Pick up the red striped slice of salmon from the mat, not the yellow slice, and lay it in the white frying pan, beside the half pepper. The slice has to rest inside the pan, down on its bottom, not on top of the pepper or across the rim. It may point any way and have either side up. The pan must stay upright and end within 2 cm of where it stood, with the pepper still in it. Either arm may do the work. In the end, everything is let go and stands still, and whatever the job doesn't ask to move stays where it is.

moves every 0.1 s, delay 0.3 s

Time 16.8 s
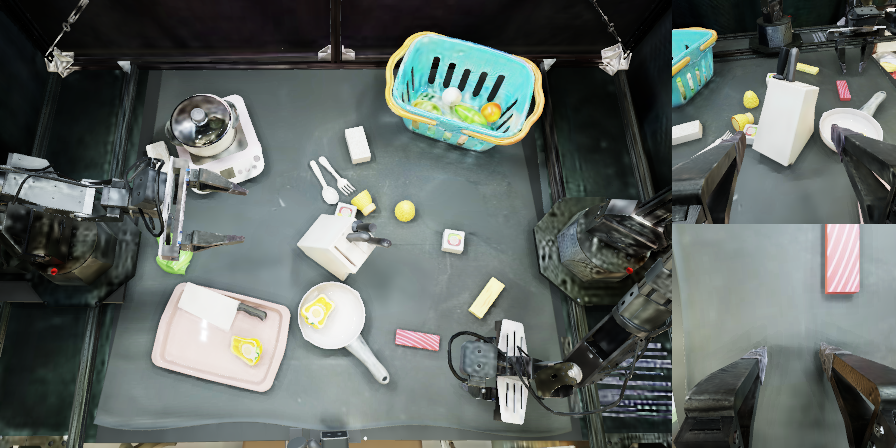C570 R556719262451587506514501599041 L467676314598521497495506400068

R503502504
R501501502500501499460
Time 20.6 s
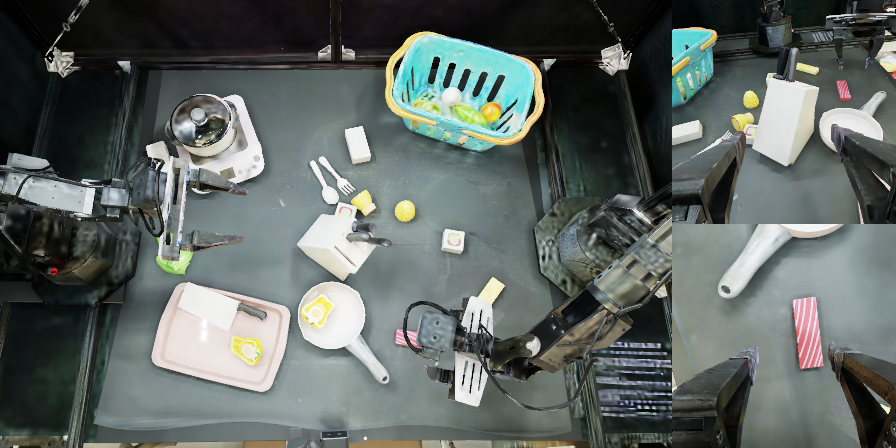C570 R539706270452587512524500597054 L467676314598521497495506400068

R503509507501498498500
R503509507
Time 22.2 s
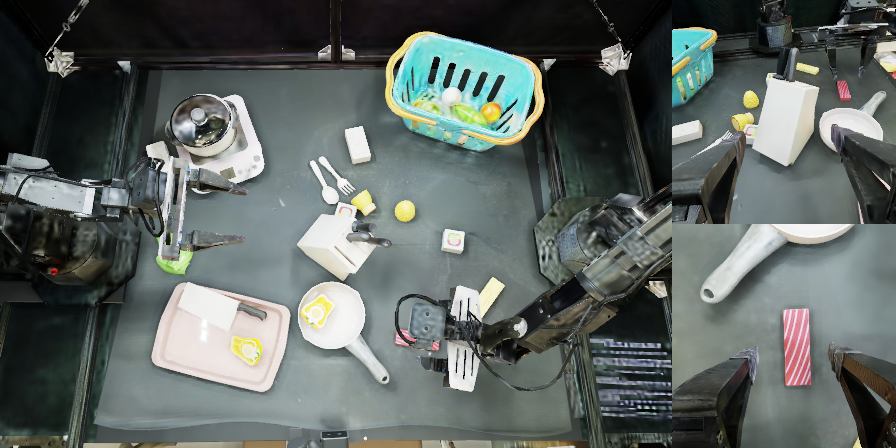C570 R537710274450586508516500599054 L467676314598521497495506400068

R504505503
R503503502
hold
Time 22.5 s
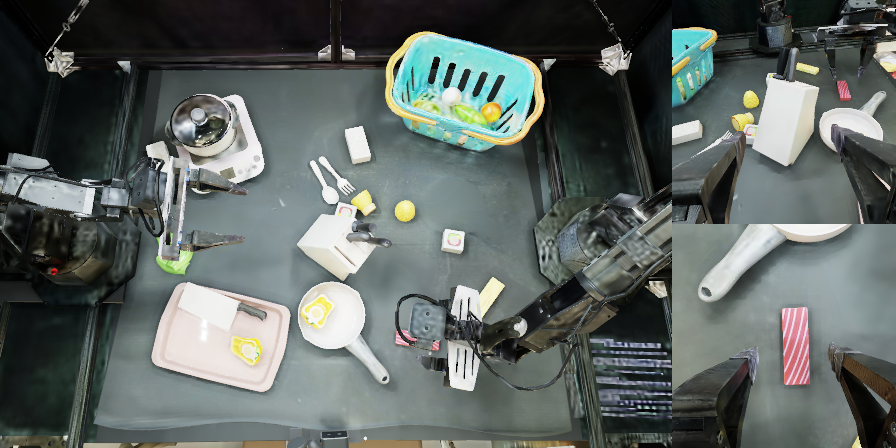C570 R537711274451587508516500599054 L467676314598521497495506400068

hold
hold
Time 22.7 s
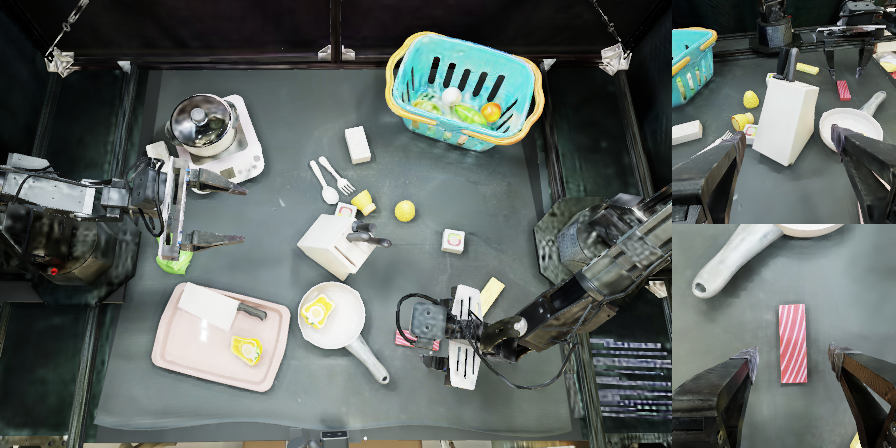C570 R538712275451587509516499599054 L467676314598521497495506400068

hold
R500506500500500500486
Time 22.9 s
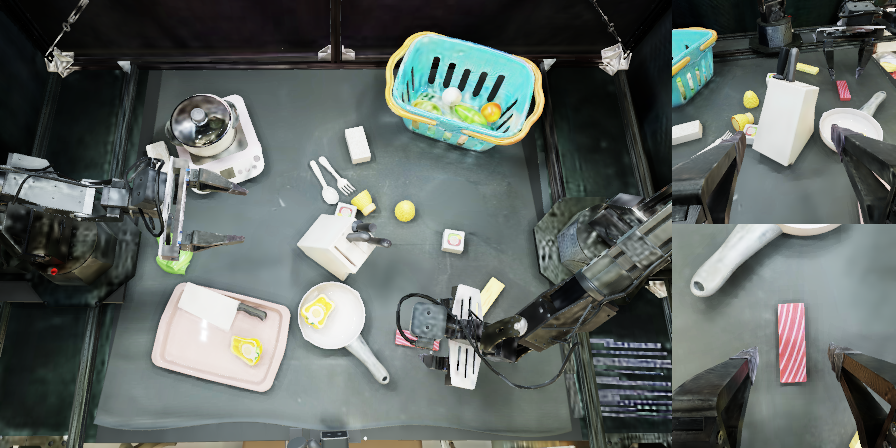C570 R538712275451587509516499599054 L467676314598521497495506400068

R499512500500500501486
R499512500500500500491
R500512500
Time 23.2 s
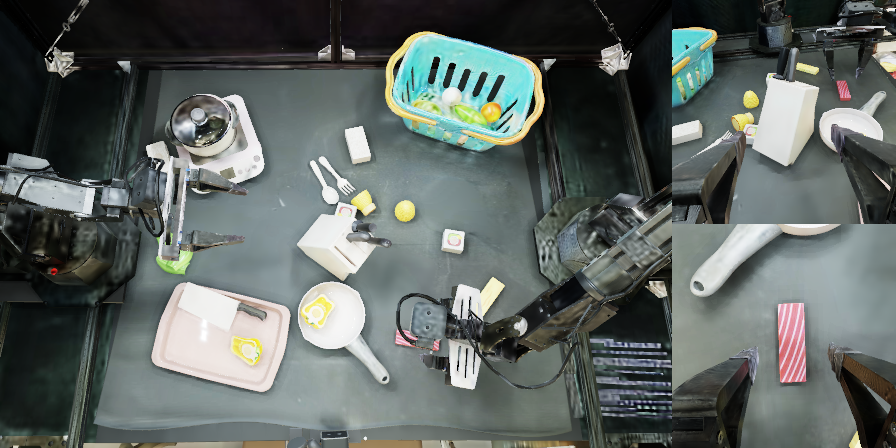C570 R538712275451587509516499599052 L467676314598521497495506400068

R500512500
R500512501
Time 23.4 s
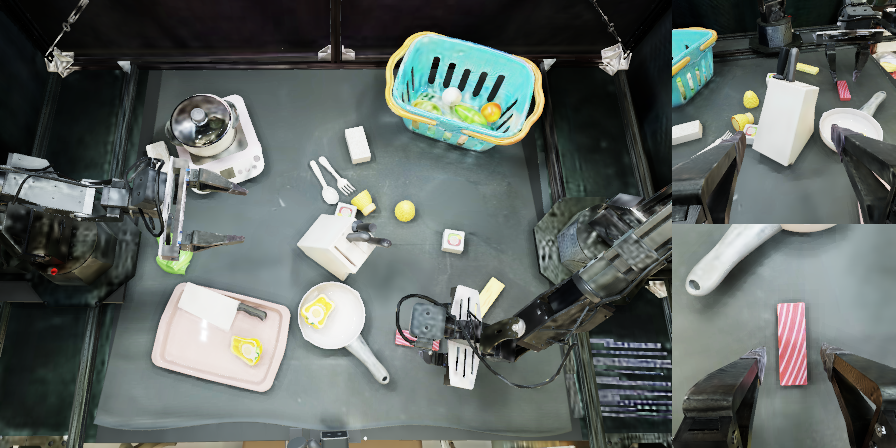C570 R538714275451587509516499599041 L467676314598521497495506400068

R500512501
R500508501
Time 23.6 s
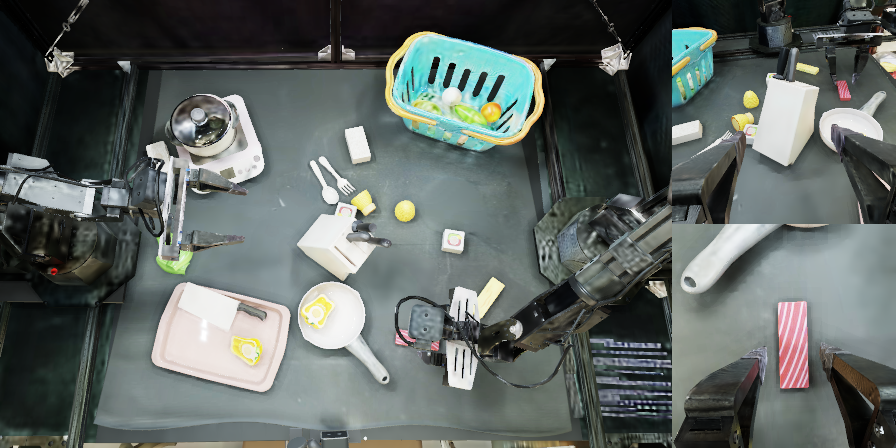C570 R538716275451587509516499599041 L467676314598521497495506400068

R500505501
R501503501
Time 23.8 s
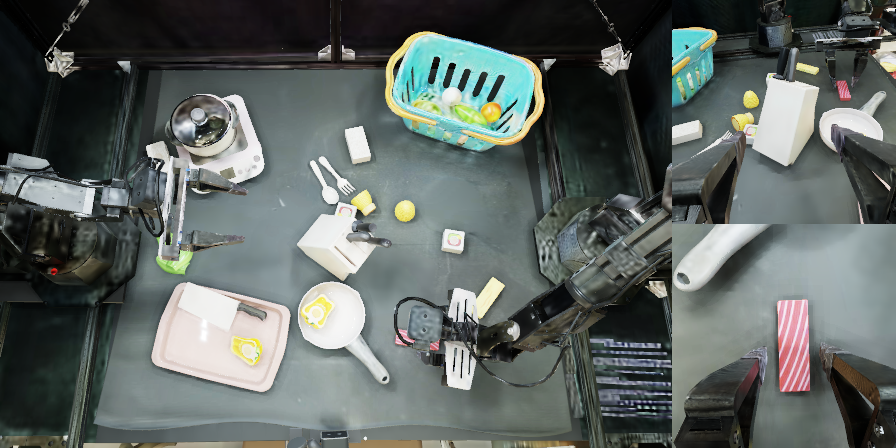C570 R538718275451587509516499599041 L467676314598521497495506400068

hold
hold
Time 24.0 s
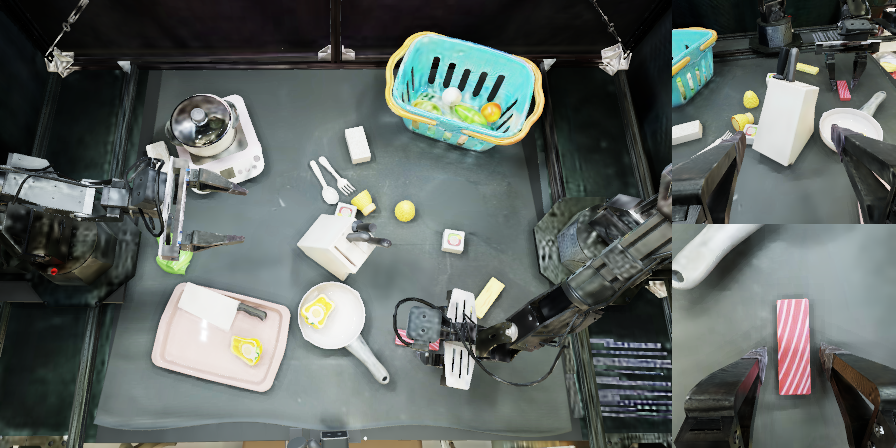C570 R538720275451587509516499599041 L467676314598521497495506400068

hold
hold
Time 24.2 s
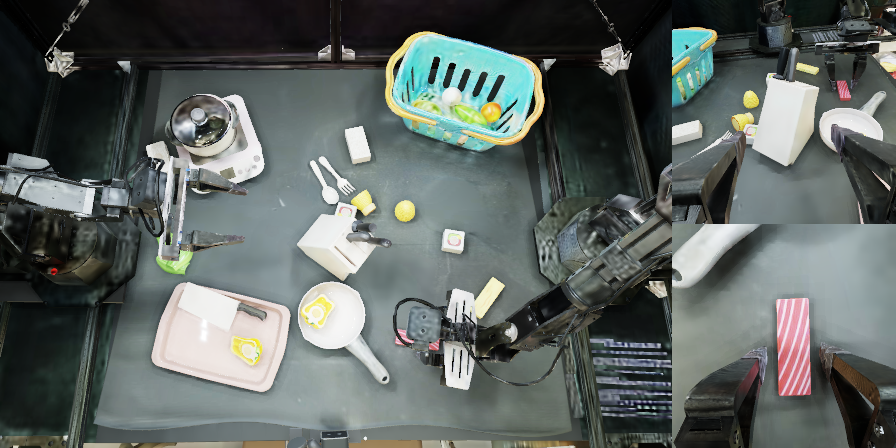C570 R538720275451587509516499599041 L467676314598521497495506400068

hold
R499499500500501500460
R500500500500501500460
R500500500500500500474
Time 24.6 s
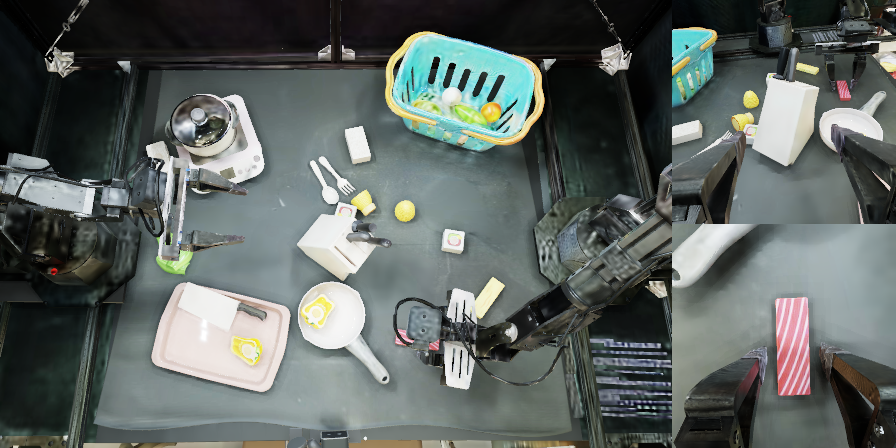C570 R538720275451587509516499599041 L467676314598521497495506400068

R499500500500500500477
R500500500500500500477
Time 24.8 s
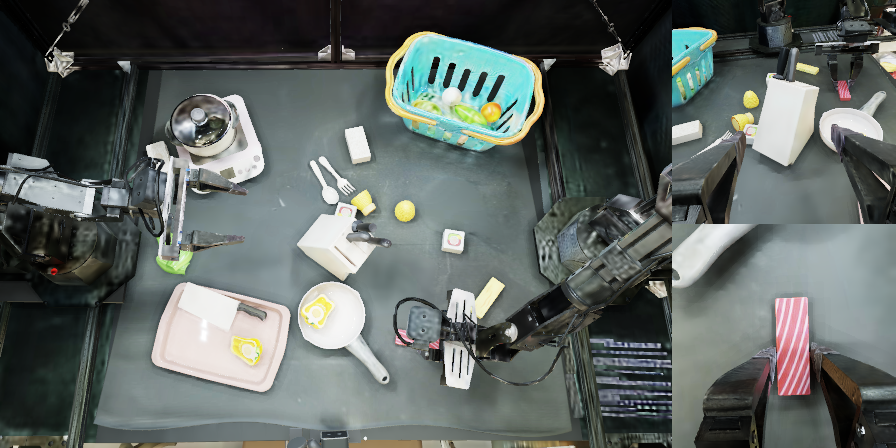C570 R538720275452587509516499599025 L467676314598521497495506400068

R500500500500500500477
R499489499
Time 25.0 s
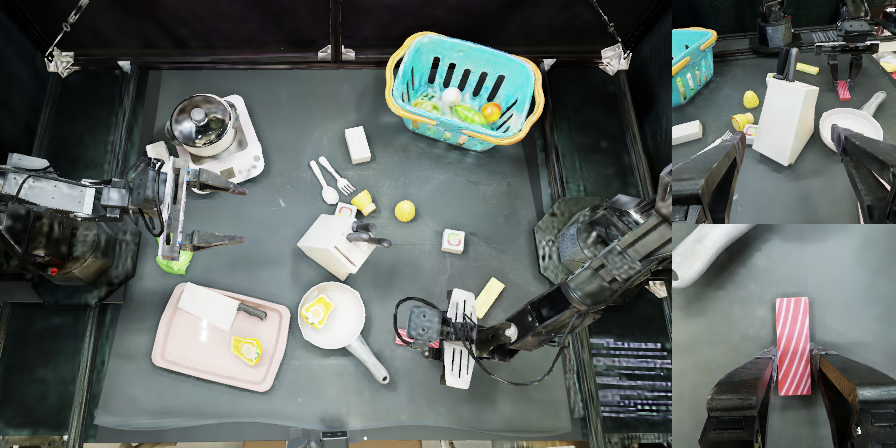C570 R538720275452587509517499599023 L467676314598521497495506400068

R499478499
R484464498499506501490
R469455497498512502490
R460455497498516502490
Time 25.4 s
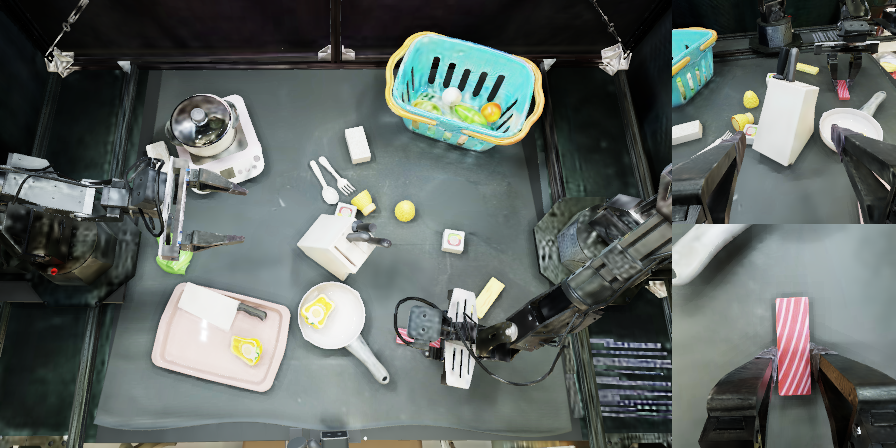C570 R538720275453588510516498599023 L467676314598521497495506400068

R457458497498518502490
R471473497499512501490
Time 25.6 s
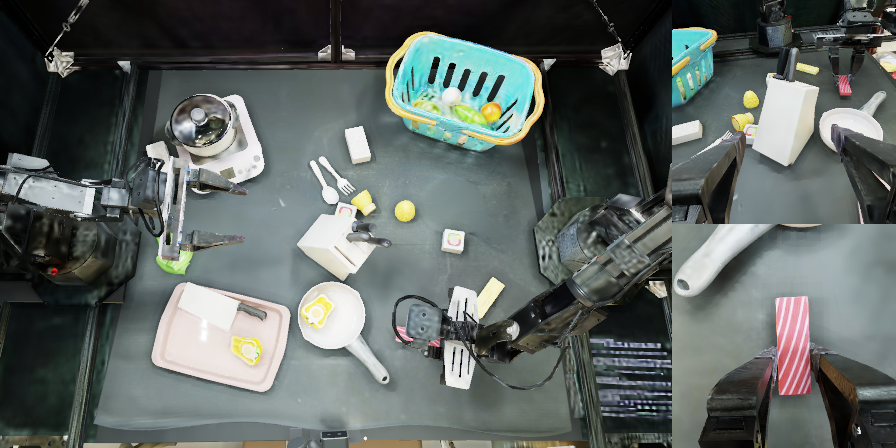C570 R536714275453588512520497598023 L467676314598521497495506400068

R486485497499505501490
R494493497
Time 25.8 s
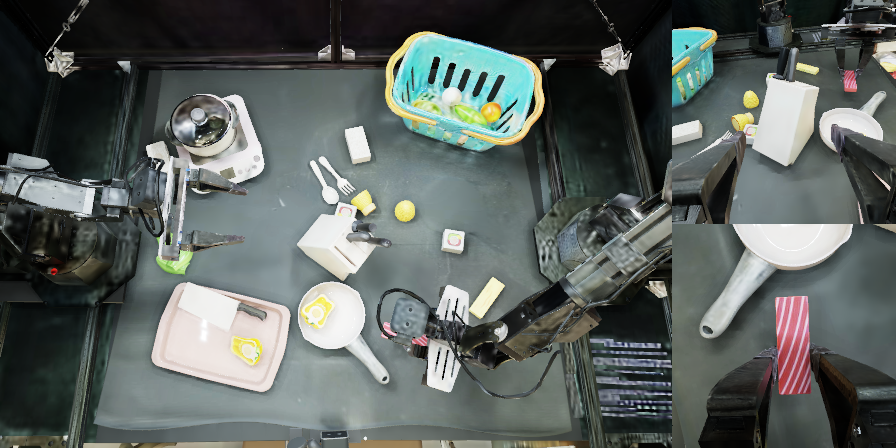C570 R529707275454587516530498596023 L467676314598521497495506400068

R495494496
R496495496
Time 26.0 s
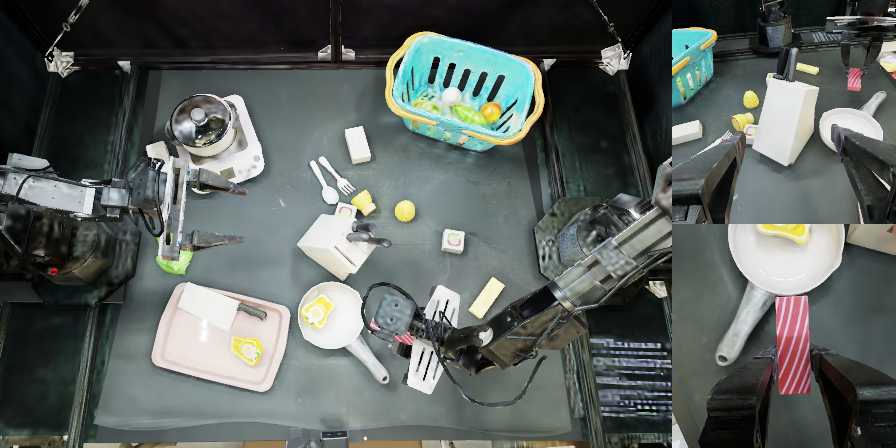C570 R525703276455587520537498593023 L467676314598521497495506400068

R495494496
R497495497
